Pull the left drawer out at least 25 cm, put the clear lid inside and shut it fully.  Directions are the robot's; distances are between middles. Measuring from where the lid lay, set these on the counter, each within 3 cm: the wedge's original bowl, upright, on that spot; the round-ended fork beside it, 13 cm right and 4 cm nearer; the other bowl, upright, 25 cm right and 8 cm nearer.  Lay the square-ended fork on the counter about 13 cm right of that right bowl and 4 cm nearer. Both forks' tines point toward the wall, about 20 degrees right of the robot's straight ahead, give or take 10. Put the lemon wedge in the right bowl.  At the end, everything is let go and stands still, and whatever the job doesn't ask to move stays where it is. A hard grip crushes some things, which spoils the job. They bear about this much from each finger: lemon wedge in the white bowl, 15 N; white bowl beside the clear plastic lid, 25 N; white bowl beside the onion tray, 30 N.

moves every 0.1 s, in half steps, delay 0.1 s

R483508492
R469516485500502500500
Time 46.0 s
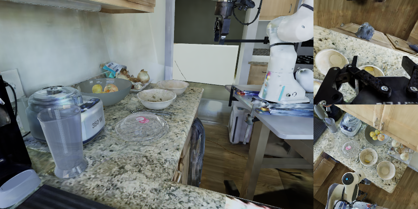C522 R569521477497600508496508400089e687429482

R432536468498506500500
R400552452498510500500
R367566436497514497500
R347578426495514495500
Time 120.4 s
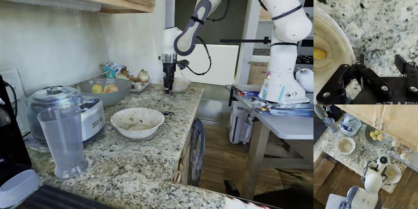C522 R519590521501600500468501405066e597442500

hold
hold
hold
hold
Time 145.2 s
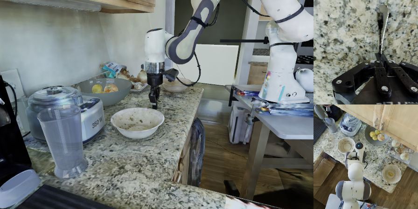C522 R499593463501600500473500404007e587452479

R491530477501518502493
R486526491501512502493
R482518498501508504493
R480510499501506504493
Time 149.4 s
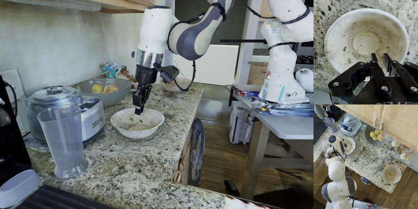C522 R482574406478597504472497404021e590459454

R414508340513502524500
R428542385512502519500
R444578430511504515500
R458592478510506511500
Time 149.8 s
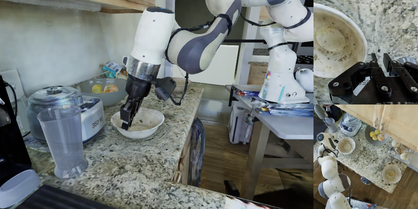C522 R475578385469595506475498403021e588473444

R468586507508506508500
R471550510504506507500
R477516503503506507500
R480494497503504507500
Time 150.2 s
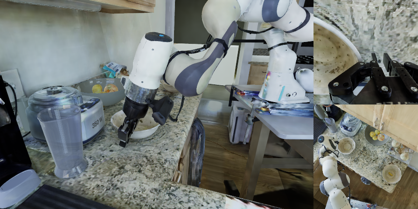C522 R473591386468594509474500403021e586483441

R482486498501504504500
R486488499503504505500
R489492502503504505500
R493496504503504503500
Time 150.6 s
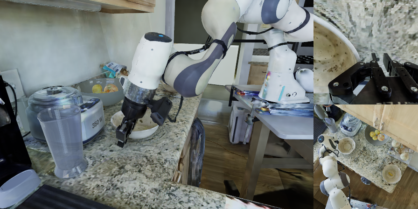C522 R471589385466594509473499404021e585484441

R495500503
hold
hold
hold
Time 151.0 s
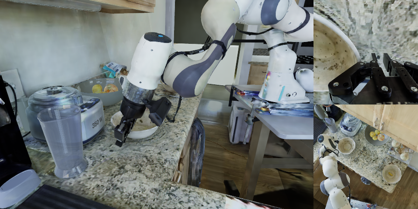C522 R471589386466594510472500404021e585485441

hold
hold
hold
hold
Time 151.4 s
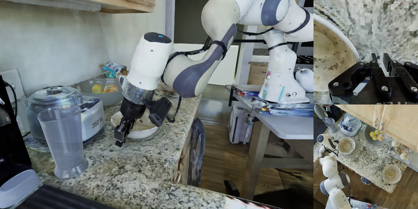C522 R471589386466594510472501404021e585485441

hold
R506498518
R511498533
R519498552
R526496564
R532492567
R536488568
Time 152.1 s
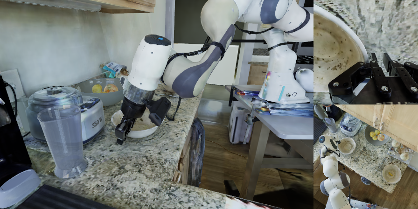C522 R471590392466593512472502404021e586482442

R534488549
R532490532
R527490517
R523490507
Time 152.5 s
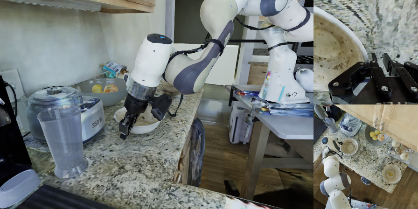C522 R473590398466593512471502404021e586477444

R519490505
R518492504
R517496506
R519502506
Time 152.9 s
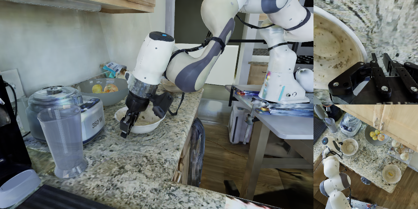C522 R473588398465593511472500404021e587474444

R515508506
R510510502
R504508501
R498504500
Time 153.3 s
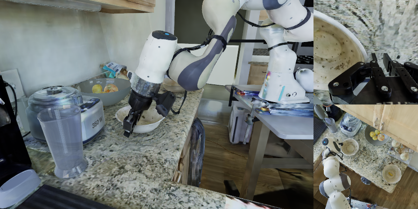C522 R476589399466594510472501404021e587472445

R496502499
R494500499
R494500499
R494500499
R495500497
R495500497
R495500497
R497500497
R496502499
